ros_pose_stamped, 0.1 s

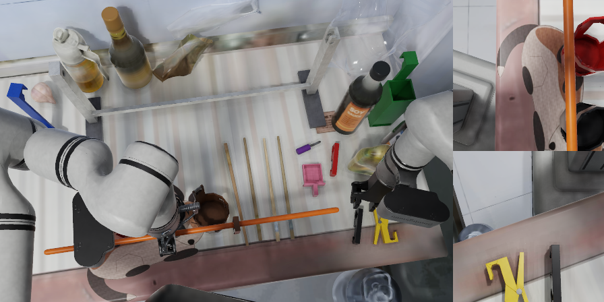R 348 -238 77, -20 0 -98, -3 100 0, 26. L 198 123 177, -5 4 -100, 94 35 -3, 10. Camera 137 6 892, 31 7 -95, 21 -98 0
right_pose: {position: {x: 0.3481, y: -0.2380, z: 0.0766}, orientation: {x: 0.013, y: -0.995, z: 0.001, w: 0.101}}
right_gripper: {position: 0.0256}
left_pose: {position: {x: 0.1983, y: 0.1229, z: 0.1774}, orientation: {x: -0.571, y: -0.821, z: -0.001, w: 0.032}}
left_gripper: {position: 0.0096}

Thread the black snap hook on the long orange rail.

right_pose: {position: {x: 0.3495, y: -0.2458, z: 0.0736}, orientation: {x: 0.005, y: -0.995, z: 0.004, w: 0.102}}
left_pose: {position: {x: 0.1985, y: 0.1230, z: 0.1772}, orientation: {x: -0.570, y: -0.821, z: -0.002, w: 0.032}}
left_gripper: {position: 0.0000}
